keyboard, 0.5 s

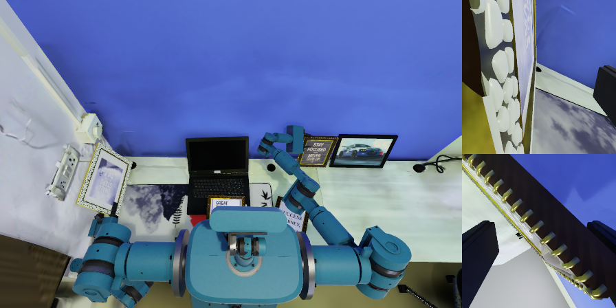R 427 1112 776, 80 53 29, 2 -51 86, 57. L -626 1244 452, 3 0 100, 89 -45 -3, 71. Camera 1328, 0 85 53, 100 -1 0

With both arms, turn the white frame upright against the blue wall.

R> r50 s15
